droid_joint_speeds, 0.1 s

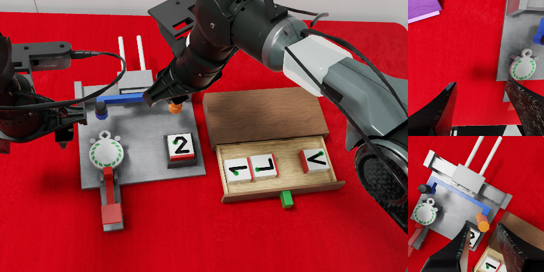R joints 31 115 -92 0 55 -6, 395 -76 122, 24 16 -96, 56 -83 0, 40. L joints -25 102 -70 -4 58 -27, 319 145 101, 7 0 -100, 7 -100 0, 74. Camera 4 4 690, 46 -17 -87, -11 -99 13

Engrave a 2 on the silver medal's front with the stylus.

[0.00, 0.11, -0.06, 0.00, -0.04, 0.00, 0.58, 0.00, 0.00, 0.00, 0.00, 0.00, 0.00, 0.26]
